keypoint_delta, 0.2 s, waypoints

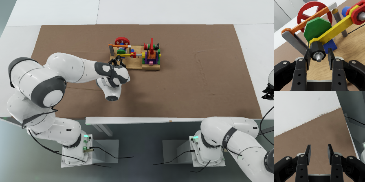R 717 906 390, 2 100 0, -42 1 -91, 38. L -146 972 690, 3 28 96, 84 52 -18, 36. Camera 1049, -2 91 42, 100 2 0

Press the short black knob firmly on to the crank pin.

R500500500502500504498500496 L523502504504482506496521495
